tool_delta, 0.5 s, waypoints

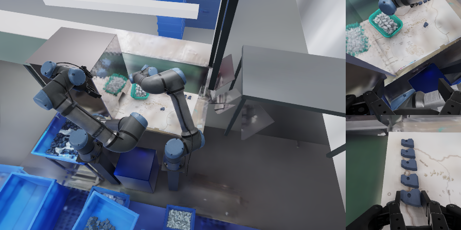R -11 1224 1090, 71 67 -22, -29 -1 -96, 36. L -461 835 734, 33 89 32, 71 -1 -70, 87. Camera 1250, 0 83 56, 100 0 0

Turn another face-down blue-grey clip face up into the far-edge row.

R492500505500500500470 L500500500500500500501
